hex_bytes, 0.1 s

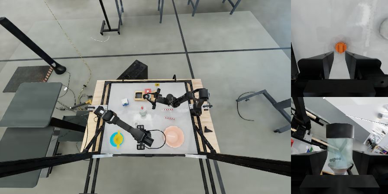R 0 828 391, -96 -7 28, 27 -52 81, 48. L -65 972 63, -1 100 0, -4 0 100, 22. Camera 1026, -2 91 42, 100 3 0

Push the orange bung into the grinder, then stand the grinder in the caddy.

800800800800800800EBD80081583C800800800BA6
